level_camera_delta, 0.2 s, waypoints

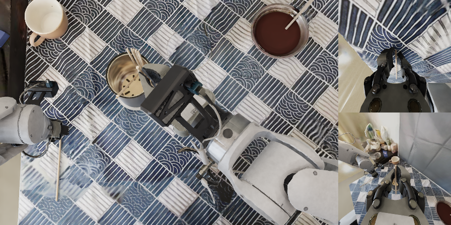R -49 480 113, -75 21 62, 64 0 77, 3. L -316 854 45, 0 100 0, 100 0 -2, 9. Camera 866, -2 99 11, 100 2 0

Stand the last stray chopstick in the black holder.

R500500500500500500497 L500500499500500500491
